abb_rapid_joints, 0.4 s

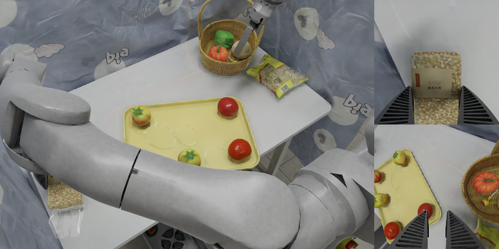R joints 46 -43 -144 -81 103 -57 35, 549 -231 213, 8 35 -93, 54 -80 -25, 37. L joints -22 41 140 -61 -88 66 -31, 514 424 56, -8 3 -100, -35 -94 0, 94. Camera -46 379 906, 50 -34 -80, -56 -83 0
T_ROB_R: MoveAbsJ [45.7,-43.5,-143.8,-81.0,103.0,-57.1,34.6], vmax, fine, tool0;
T_ROB_R: g_MoveTo 37.0;
T_ROB_L: MoveAbsJ [-22.5,40.8,139.6,-61.3,-88.1,65.9,-30.8], vmax, fine, tool0;
T_ROB_L: g_MoveTo 93.8;

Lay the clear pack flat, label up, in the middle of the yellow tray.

T_ROB_R: g_MoveTo 37.8;
T_ROB_L: MoveAbsJ [-25.3,39.9,142.3,-62.5,-90.4,66.3,-30.6], vmax, fine, tool0;
T_ROB_L: g_MoveTo 82.3;
